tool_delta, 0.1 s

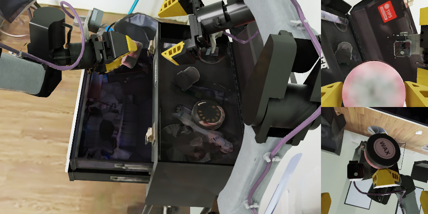R 78 475 519, -83 56 5, 12 28 -95, 89. L -1 541 518, 92 14 35, 26 -91 -32, 59. Camera 700, 11 82 57, 99 -14 0

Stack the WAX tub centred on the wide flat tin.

R478498507502491504499 L519548492490515498487
